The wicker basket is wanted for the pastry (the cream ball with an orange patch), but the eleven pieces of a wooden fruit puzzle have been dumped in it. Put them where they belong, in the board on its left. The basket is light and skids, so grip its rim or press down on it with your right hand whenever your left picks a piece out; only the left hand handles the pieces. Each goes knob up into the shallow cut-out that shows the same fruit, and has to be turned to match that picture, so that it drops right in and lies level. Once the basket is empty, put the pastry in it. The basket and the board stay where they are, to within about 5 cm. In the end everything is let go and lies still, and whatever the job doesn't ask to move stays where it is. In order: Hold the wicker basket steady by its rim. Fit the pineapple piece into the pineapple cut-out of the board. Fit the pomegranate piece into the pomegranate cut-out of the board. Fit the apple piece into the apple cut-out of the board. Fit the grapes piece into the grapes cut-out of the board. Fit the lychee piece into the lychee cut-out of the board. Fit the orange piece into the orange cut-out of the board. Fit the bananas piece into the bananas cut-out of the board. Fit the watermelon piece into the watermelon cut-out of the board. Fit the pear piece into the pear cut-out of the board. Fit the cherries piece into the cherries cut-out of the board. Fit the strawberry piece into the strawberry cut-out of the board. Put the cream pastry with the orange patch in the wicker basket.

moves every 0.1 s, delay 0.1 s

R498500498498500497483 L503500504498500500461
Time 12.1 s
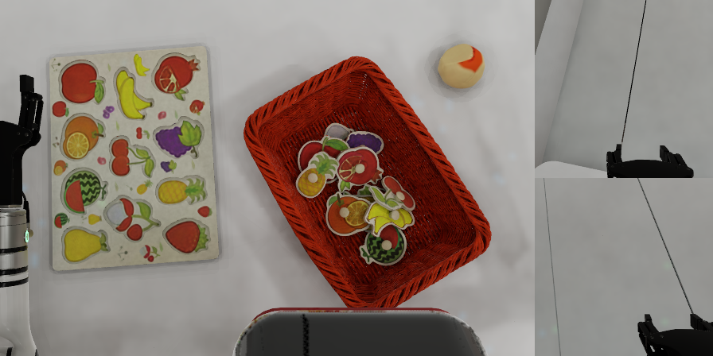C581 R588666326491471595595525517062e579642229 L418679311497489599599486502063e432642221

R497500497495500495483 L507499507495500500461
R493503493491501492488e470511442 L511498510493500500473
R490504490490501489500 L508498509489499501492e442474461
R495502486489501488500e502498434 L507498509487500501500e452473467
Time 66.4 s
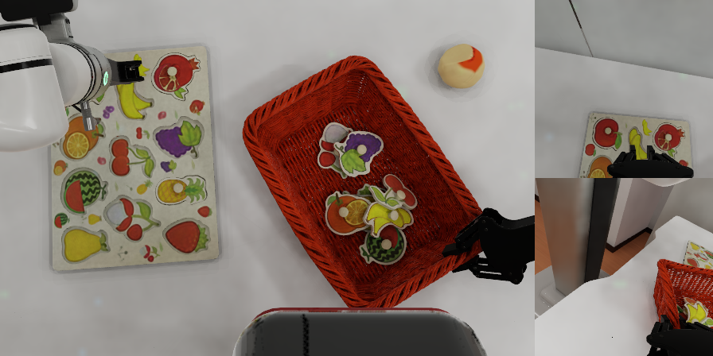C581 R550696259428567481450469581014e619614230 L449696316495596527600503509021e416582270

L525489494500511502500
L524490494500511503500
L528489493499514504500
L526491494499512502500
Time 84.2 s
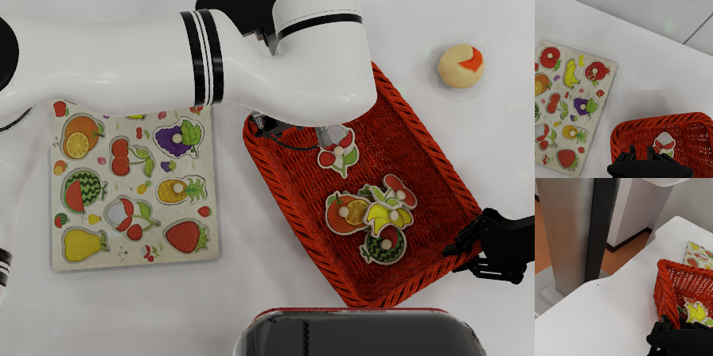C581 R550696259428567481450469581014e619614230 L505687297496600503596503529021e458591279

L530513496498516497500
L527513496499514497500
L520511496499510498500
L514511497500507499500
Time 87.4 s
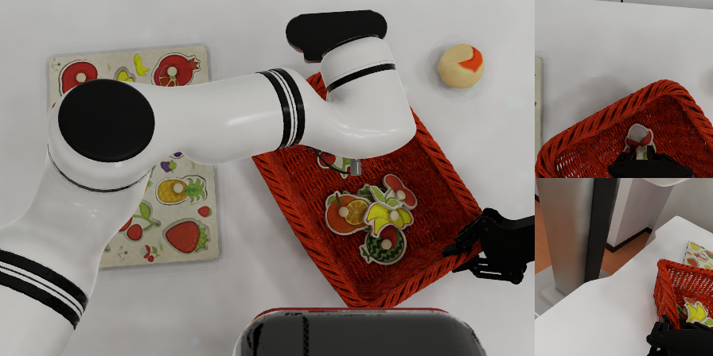C581 R550696259428567481450469581014e619614230 L520709295502600502600498499021e471604273

L500505499
L500505500
L500504500500500500493
L499504499500500500493
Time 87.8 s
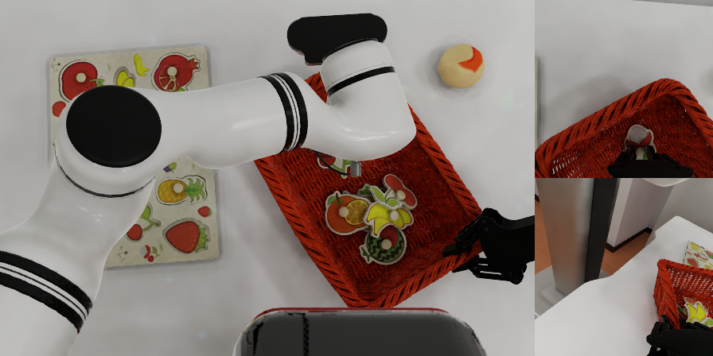C581 R550696259428567481450469581014e619614230 L520710295502600502600498499019e471605272

L499502499500500500489
L499501500499500500491
L500500500499500500492
L500500500500499500495
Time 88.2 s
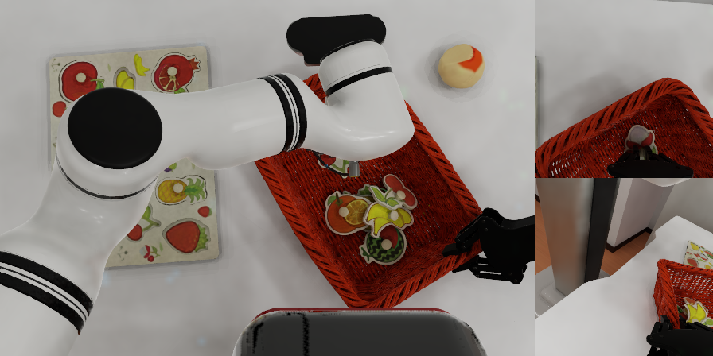C581 R550696259428567481450469581014e619614230 L519711296502600502600498499012e471605272

L500500499500500500495
hold
hold
hold
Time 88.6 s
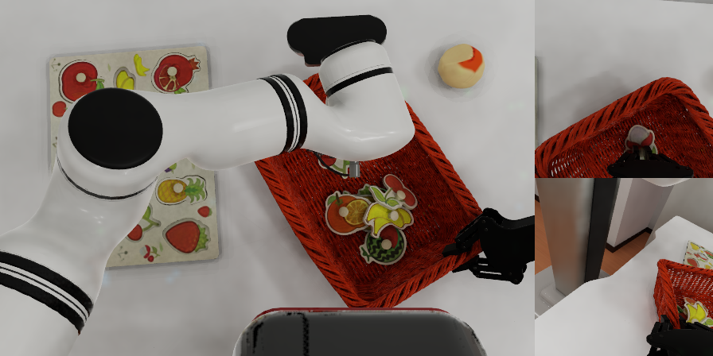C581 R550696259428567481450469581014e619614230 L520711295502600502600498499012e471605272

hold
L499498500
L499496500
L500491501
L500486501
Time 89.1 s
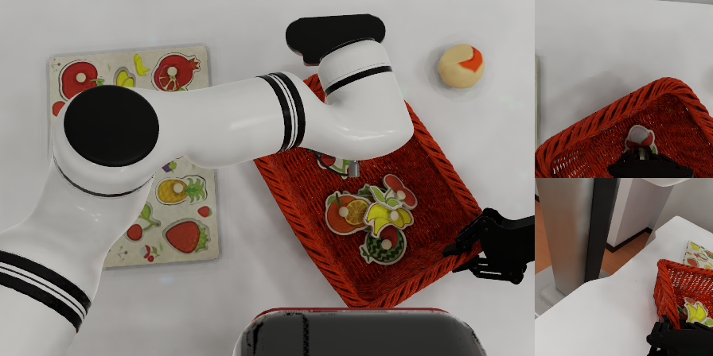C581 R550696259428567481450469581014e619614230 L519709295502600501600498499012e470604273

L500478501500497500490
L499472502500495500490
L494465502501491500490
L490460500501487500490
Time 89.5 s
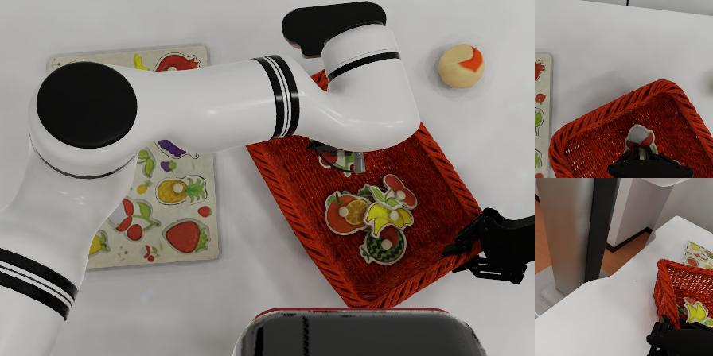C581 R550696259428567481450469581014e619614230 L519699294502600501600498508012e466598276

L478460498500485500490
L470462496500484500490
L463474495500484501490
L464484494500486501490
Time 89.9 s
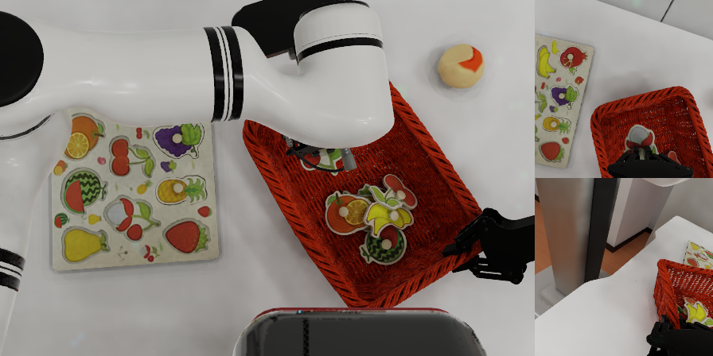C581 R550696259428567481450469581014e619614230 L509685291502600500595498530012e456590280

L468491493500489500490
L468496493500489500490e468503498
L465500493500488500490e467506496
L466503492500489501490
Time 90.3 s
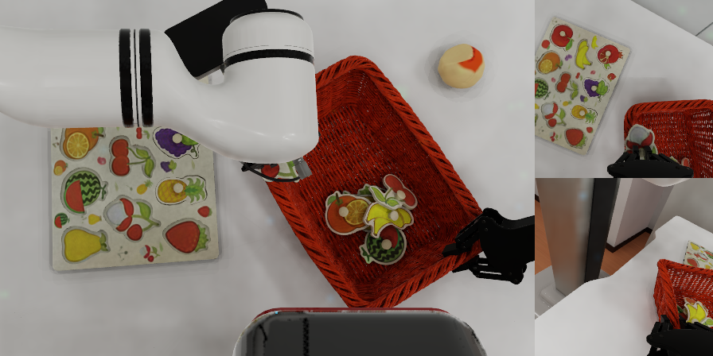C581 R550696259428567481450469581014e619614230 L496683287502600500589498546012e443589279

L467505492500488501490
L466508491500488500490
L468508492500489500490
L469510492500488501490
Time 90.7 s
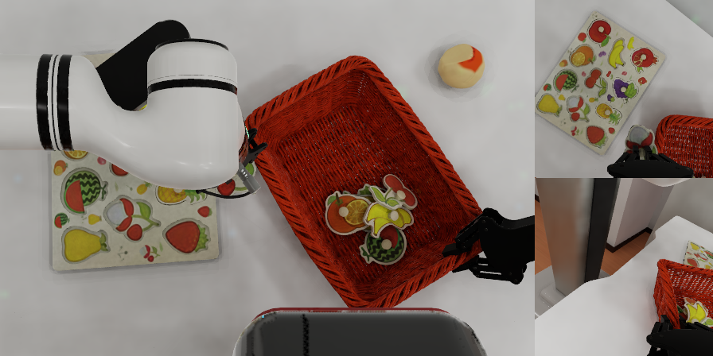C581 R550696259428567481450469581014e619614230 L483685283501600499580499560012e431591277

L469513492500488500490
L470513491500489500490e473512485
L470515492500488500490e474513484
L470517491499487500490
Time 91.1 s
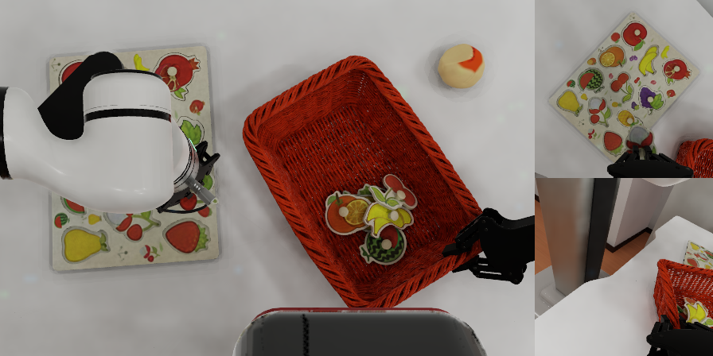C581 R550696259428567481450469581014e619614230 L471691280501600500568499573012e421594272

L472516491499488501490
L474518492500489501490
L475521492500489500490
L476520492499489500490
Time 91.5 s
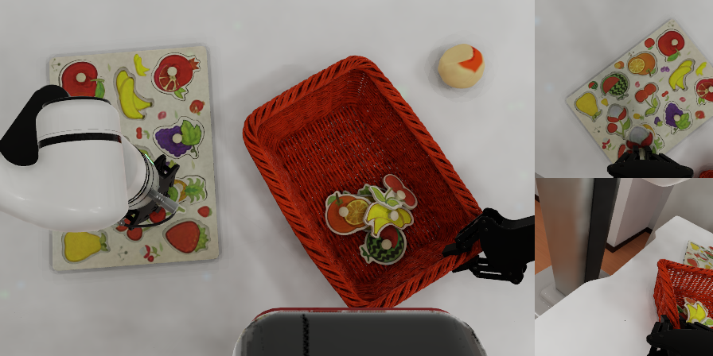C581 R550696259428567481450469581014e619614230 L460698276501600499555501584012e413597266

L486512495500493500490
L491511497500496500490
L494513498500497500490
L493514498
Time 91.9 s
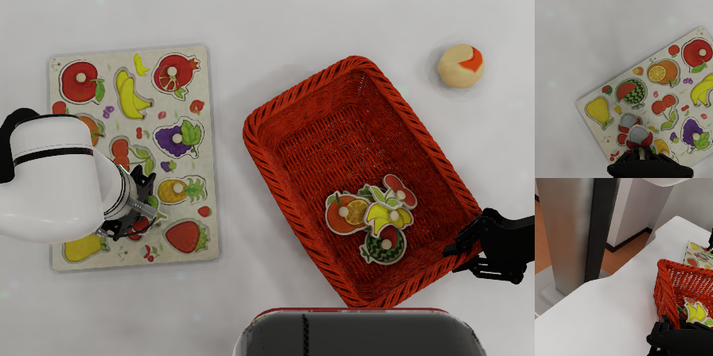C581 R550696259428567481450469581014e619614230 L454704275500600498548501588012e409600261

L496511498500498499490
L497509498
L497508498
L498507499500499500490
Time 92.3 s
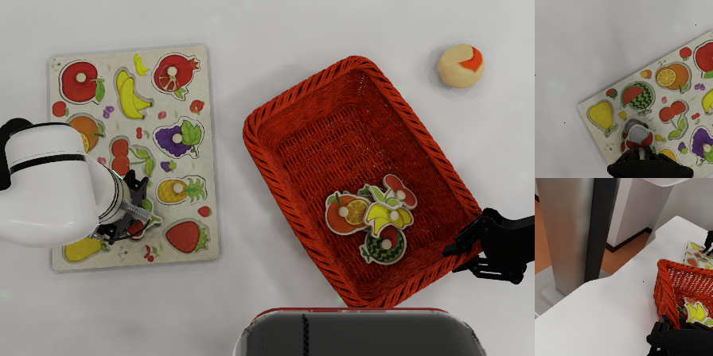C581 R550696259428567481450469581014e619614230 L453708274501600498546501589012e408602259

L498506499
L498506498500499500490
L498506498e498507494
L500504499
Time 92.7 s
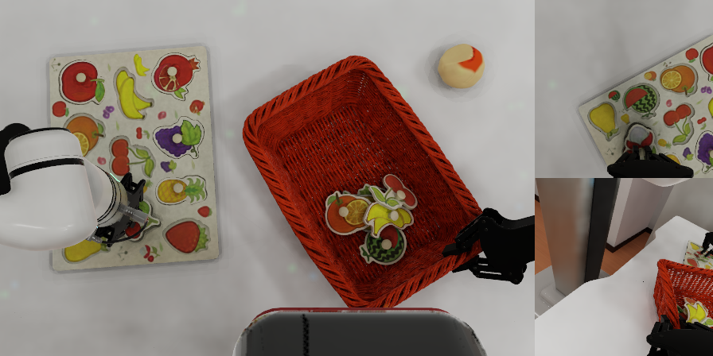C581 R550696259428567481450469581014e619614230 L451710274500600498544502590012e408604258

hold
hold
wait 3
L500501501
L500502500
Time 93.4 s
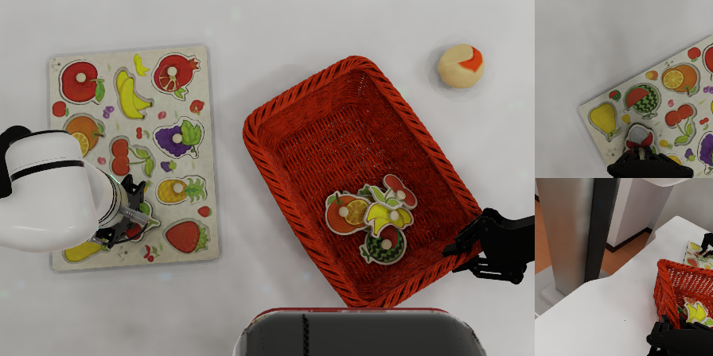C581 R550696259428567481450469581014e619614230 L451710273500600498544502590012e408605258

hold
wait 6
L500501500
L500502500
hold
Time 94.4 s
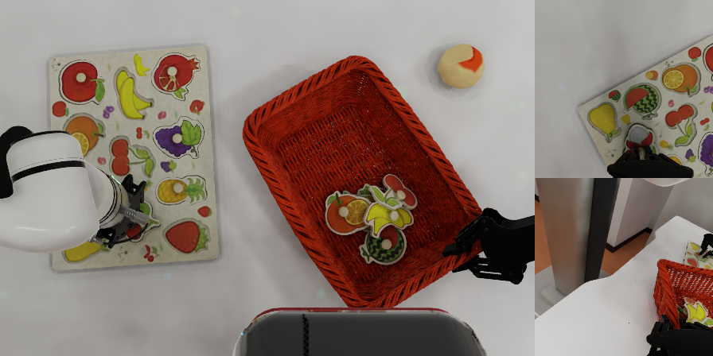C581 R550696259428567481450469581014e619614230 L451711273500600498544501590012e408605257

L500501500
L500501500
L500502500
hold
L500502500
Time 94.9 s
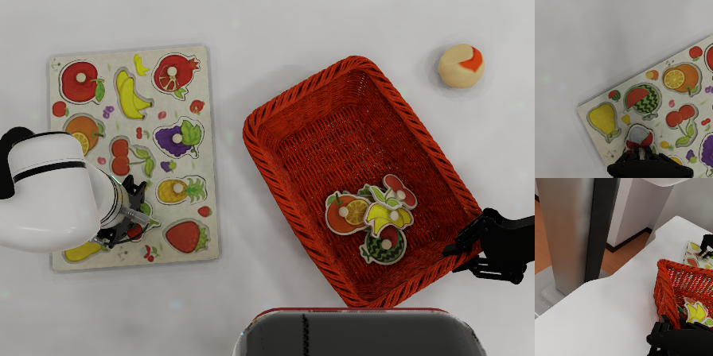C581 R550696259428567481450469581014e619614230 L451712273500600498544501590012e408606257

hold
hold
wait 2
L500500500500501500514
L500500500500501500509
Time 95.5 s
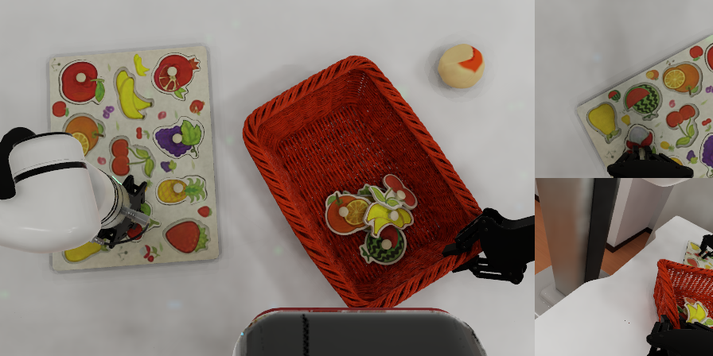C581 R550696259428567481450469581014e619614230 L451712273500600498545501589013e408606257

L500500500500500500507
hold
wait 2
L500494500
L500488500
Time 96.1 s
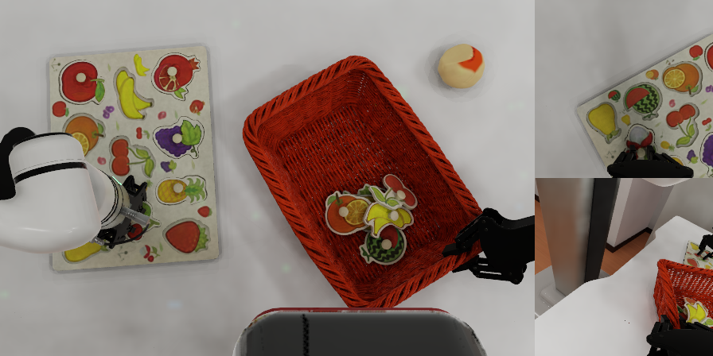C581 R550696259428567481450469581014e619614230 L452712273501600498545502589021e408605258

L502483502500504500500
L505482503501507500500
L510482503501512499500
L512484502500516499500
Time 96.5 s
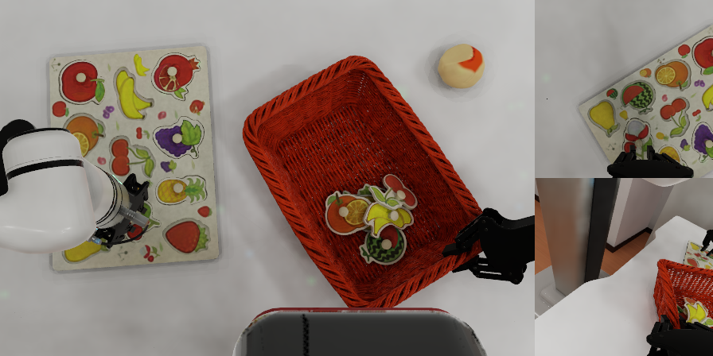C581 R550696259428567481450469581014e619614230 L454705273501600498554501584021e408602260

L515485503500518500500
L518486503501518500500
L520487501501519499500
L520488500500520499500
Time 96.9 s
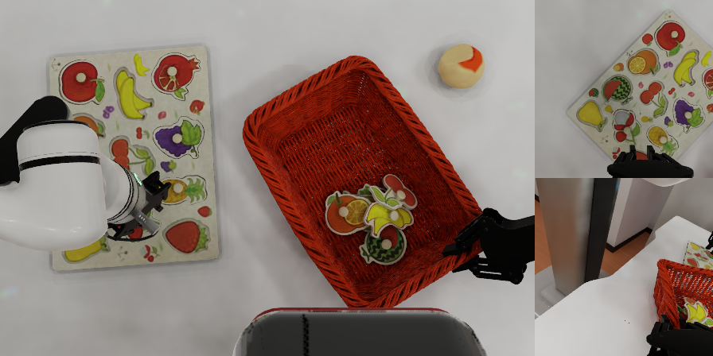C581 R550696259428567481450469581014e619614230 L461700274501600498574500567021e412598264

L520489501500519499500
L521490501500519499500
L522490500500519499500
L522490500500519499500
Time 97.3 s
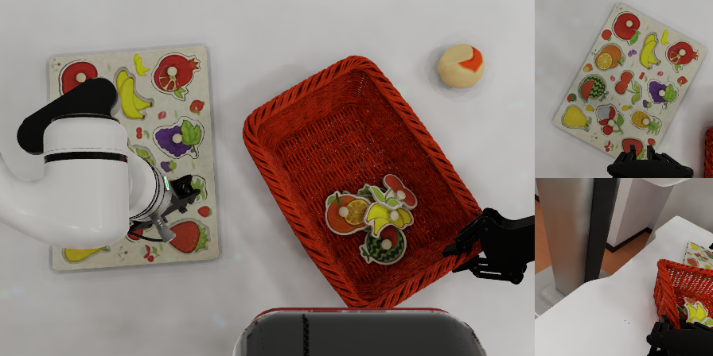C581 R550696259428567481450469581014e619614230 L469696274502600498590499544021e417595269

L522491500500519499500
L522491501500519499500
L523491501500519498500
L524491501501519498500e515500507
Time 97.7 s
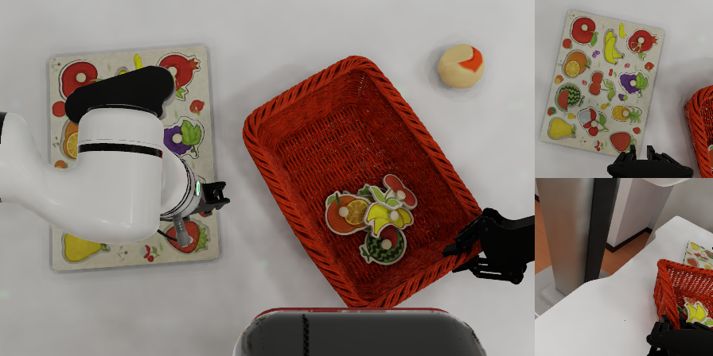C581 R550696259428567481450469581014e619614230 L477692274503600497598498517021e423593273

L523492501501519499500e516501507
L522493499500519499500
L523493500500519499500
L524493500500519498500
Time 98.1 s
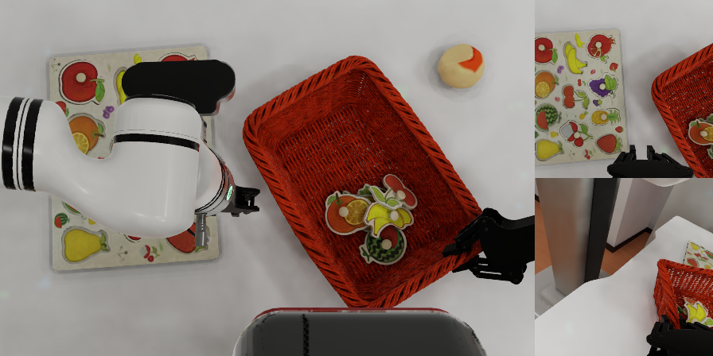C581 R550696259428567481450469581014e619614230 L485689274503600497599497489021e429592276

L525493500501519498500
L524493500501518498500
L524493500500519498500
L524494500500519499500
